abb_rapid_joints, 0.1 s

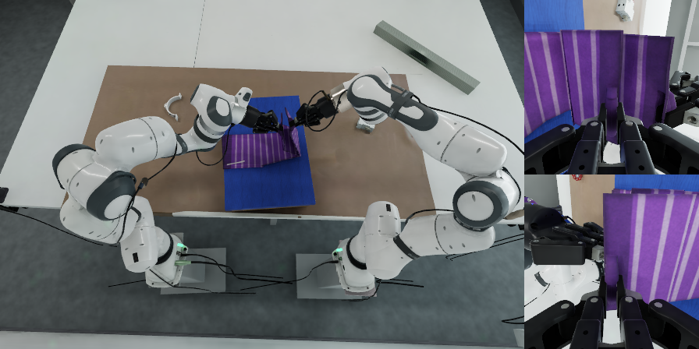R joints 80 -35 -59 -134 31 122 -1, 403 -113 289, -19 81 -55, 8 -54 -83, 12. L joints -75 -9 32 -129 -70 139 9, 408 -63 246, -2 -84 -54, 5 -54 84, 12. Camera -197 -1 1182, 40 0 -92, 2 -100 1
T_ROB_R: MoveAbsJ [80.0,-35.4,-58.6,-133.7,30.7,122.4,-1.4], vmax, fine, tool0;
T_ROB_R: g_MoveTo 11.5;
T_ROB_L: MoveAbsJ [-75.4,-8.7,32.3,-129.1,-70.0,139.3,9.0], vmax, fine, tool0;
T_ROB_L: g_MoveTo 11.7;

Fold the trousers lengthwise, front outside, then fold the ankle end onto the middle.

T_ROB_R: MoveAbsJ [84.8,-29.4,-58.8,-133.8,34.1,127.7,-0.7], vmax, fine, tool0;
T_ROB_R: g_MoveTo 0.1;
T_ROB_L: MoveAbsJ [-74.4,-12.3,34.7,-136.2,-75.9,137.8,19.5], vmax, fine, tool0;
T_ROB_L: g_MoveTo 0.0;
